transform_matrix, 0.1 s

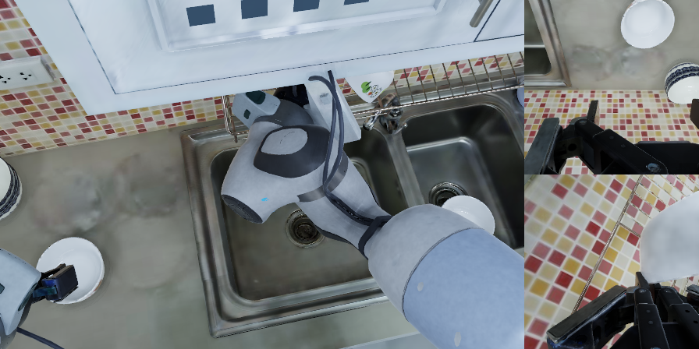R 645 -196 427, 81 -58 -9, -39 -41 -83, 6. L 345 313 403, 48 1 -88, -2 100 0, 88. Camera 141 18 1113, 38 -8 -92, -20 -98 0
right matrix: -0.442 -0.387 0.809 0.645 -0.706 -0.407 -0.580 -0.196 0.554 -0.827 -0.094 0.427; gripper: 0.006
left matrix: -0.880 -0.020 0.475 0.345 -0.020 1.000 0.006 0.313 -0.475 -0.005 -0.880 0.403; gripper: 0.088

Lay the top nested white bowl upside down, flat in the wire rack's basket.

right matrix: -0.424 -0.375 0.824 0.680 -0.707 -0.432 -0.560 -0.197 0.566 -0.820 -0.081 0.424; gripper: 0.000
